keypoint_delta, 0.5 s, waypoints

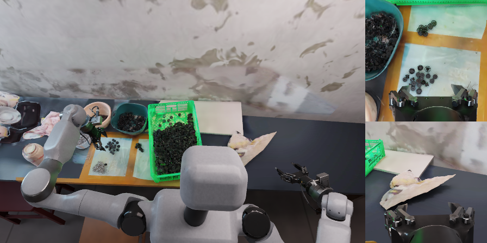R 497 1040 430, -27 57 78, 95 2 32, 88. L -446 1103 594, 19 98 2, 10 0 -100, 87. Camera 1205, -1 83 56, 100 1 0

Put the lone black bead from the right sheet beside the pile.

done
